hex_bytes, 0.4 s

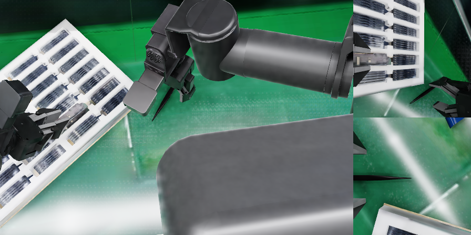R -14 848 387, -1 100 -1, -87 0 49, 62. L -237 820 303, 51 69 52, 71 0 -70, 19. Camera 881, 0 94 35, 100 0 0

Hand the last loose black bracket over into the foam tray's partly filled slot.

80082388F8008008006BE7B57F983A800800800FFF
